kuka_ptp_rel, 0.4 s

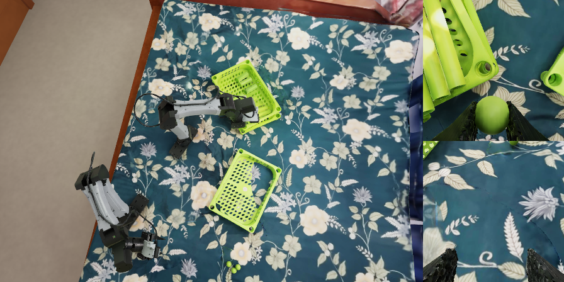R joints -32 45 32 -43 -40 -45, 229 -244 153, 70 32 -64, 42 -91 1, 55. L joints 43 80 72 -60 2 7, 233 437 192, 30 22 -93, 57 -82 -1, 24. Camera 334 4 1265, -16 24 -96, 84 55 0

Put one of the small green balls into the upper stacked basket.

R: GRIP(55.4)
L: PTP_REL {A1 10.09, A2 5.73, A3 5.95, A4 -2.01, A5 1.15, A6 4.00}
L: GRIP(19.7)
